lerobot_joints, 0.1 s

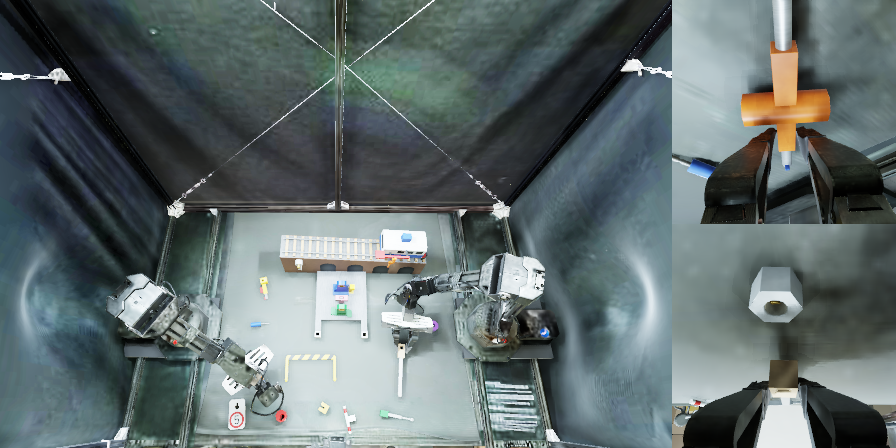R joints -19 8 49 53 55 38, -66 -196 30, -66 9 -74, -12 -99 -1, 20. L joints -33 3 40 4 61 10, -107 273 28, 20 21 -96, -70 71 1, 13. Camera -228 7 1228, 44 0 -90, 0 -100 0
{"right_j1.pos": -18.6, "right_j2.pos": 8.1, "right_j3.pos": 49.0, "right_j4.pos": 53.5, "right_j5.pos": 55.3, "right_j6.pos": 38.1, "right_grip.pos": 31, "left_j1.pos": -32.7, "left_j2.pos": 3.2, "left_j3.pos": 40.3, "left_j4.pos": 3.6, "left_j5.pos": 61.3, "left_j6.pos": 9.9, "left_grip.pos": 21}

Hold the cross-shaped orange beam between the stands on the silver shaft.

{"right_j1.pos": -18.2, "right_j2.pos": 6.9, "right_j3.pos": 49.2, "right_j4.pos": 53.1, "right_j5.pos": 56.3, "right_j6.pos": 40.0, "right_grip.pos": 10, "left_j1.pos": -32.8, "left_j2.pos": 1.4, "left_j3.pos": 39.1, "left_j4.pos": 3.6, "left_j5.pos": 63.2, "left_j6.pos": 10.2, "left_grip.pos": 3}
